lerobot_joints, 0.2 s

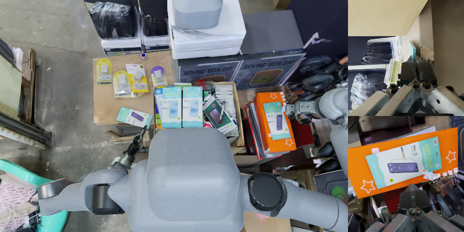R joints -153 18 128 119 3 -13 -82, 313 -462 330, 21 0 -98, 98 0 21, 0. L joints 62 -40 40 -81 44 16 -50, 361 185 13, 89 -43 -15, -14 6 -99, 3. Camera -18 29 1316, 32 0 -95, 0 -100 0
{"right_j1.pos": -152.6, "right_j2.pos": 17.8, "right_j3.pos": 128.4, "right_j4.pos": 119.2, "right_j5.pos": 2.8, "right_j6.pos": -12.7, "right_j7.pos": -82.4, "right_grip.pos": 0, "left_j1.pos": 61.9, "left_j2.pos": -40.0, "left_j3.pos": 39.6, "left_j4.pos": -81.1, "left_j5.pos": 43.5, "left_j6.pos": 16.3, "left_j7.pos": -50.1, "left_grip.pos": 3}

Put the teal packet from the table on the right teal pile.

{"right_j1.pos": -152.6, "right_j2.pos": 17.8, "right_j3.pos": 128.4, "right_j4.pos": 119.2, "right_j5.pos": 2.8, "right_j6.pos": -12.7, "right_j7.pos": -82.4, "right_grip.pos": 0, "left_j1.pos": 63.0, "left_j2.pos": -31.4, "left_j3.pos": 39.3, "left_j4.pos": -93.0, "left_j5.pos": 43.4, "left_j6.pos": 18.3, "left_j7.pos": -47.8, "left_grip.pos": 0}
